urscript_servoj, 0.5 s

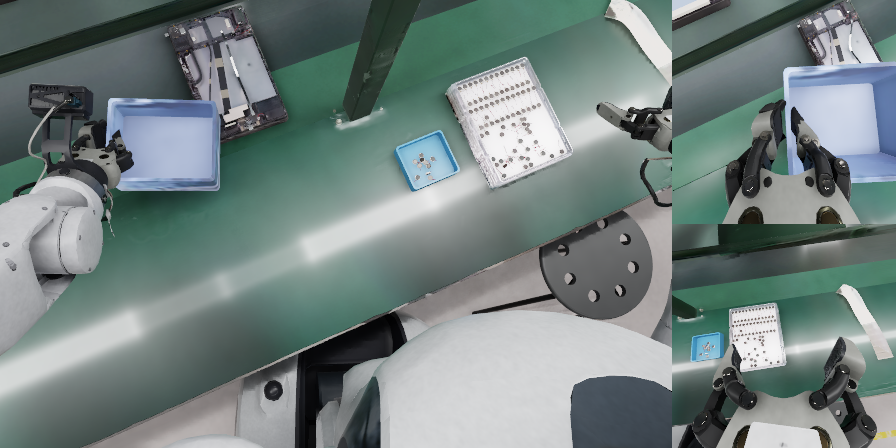R joints -86 -73 114 -118 -57 -24 66, 457 -349 215, 80 20 -57, 25 -97 0, 121. L joints 9 1 27 -107 0 14 3, 400 460 130, 73 -1 -68, -1 -100 0, 5. Camera 149 200 854, 16 -11 -98, -2 -99 11
servoj([-1.5076, -1.2814, 1.9849, -2.0630, -1.0013, -0.4266, 1.1500]) # right
rq_move(0) # right
servoj([0.1645, 0.0131, 0.4757, -1.8754, 0.0028, 0.2522, 0.0546]) # left
rq_move(244) # left

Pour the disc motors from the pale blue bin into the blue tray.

servoj([0.4786, -0.2575, 0.2363, -1.4796, -0.3805, 0.3449, 0.2159]) # left
rq_move(255) # left
